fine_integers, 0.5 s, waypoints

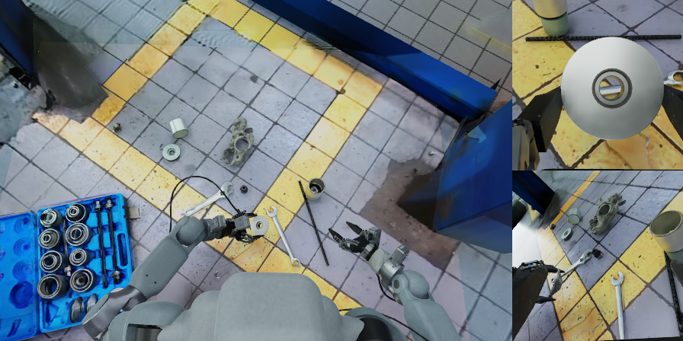R 330 -261 277, 68 63 -38, 37 -73 -57, 101. L 342 2 159, 20 -79 -58, -96 -27 4, 75. Camera 67 28 1577, 33 0 -94, 3 -100 1
32955,-26096,27702,-21351,-919,-10902,10078,34219,184,15884,19013,-14057,9458,7452

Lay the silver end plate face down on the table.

33572,-29026,23054,-24879,-3562,-11694,10140,34802,6180,6348,22363,-15810,6274,3340
